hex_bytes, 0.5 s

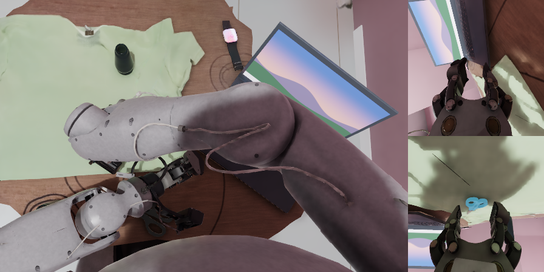R -36 807 205, 22 91 34, -85 0 53, 69. L 109 736 84, 78 41 47, -35 91 -21, 33. Camera 831, 18 96 20, 98 -18 0

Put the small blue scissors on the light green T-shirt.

65A7F944C8078038026C4800800800800800800BB9
